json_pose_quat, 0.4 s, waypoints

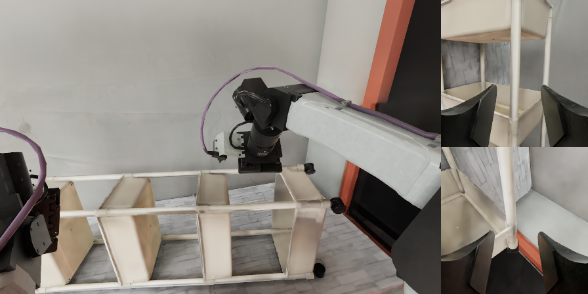R 413 -62 307, 66 7 -74, 74 6 67, 55. L 196 390 296, 56 73 -40, 52 6 85, 55. Camera -94 16 567, 91 8 -40, 7 -100 -4
{"right": {"position": [0.413, -0.062, 0.307], "rotation": [0.236, 0.632, 0.687, 0.269], "gripper": 0.055}, "left": {"position": [0.196, 0.390, 0.296], "rotation": [0.074, 0.415, 0.726, 0.544], "gripper": 0.055}}

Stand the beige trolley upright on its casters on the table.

{"right": {"position": [0.417, -0.057, 0.306], "rotation": [0.245, 0.619, 0.697, 0.267], "gripper": 0.054}, "left": {"position": [0.193, 0.396, 0.310], "rotation": [0.079, 0.383, 0.724, 0.569], "gripper": 0.054}}
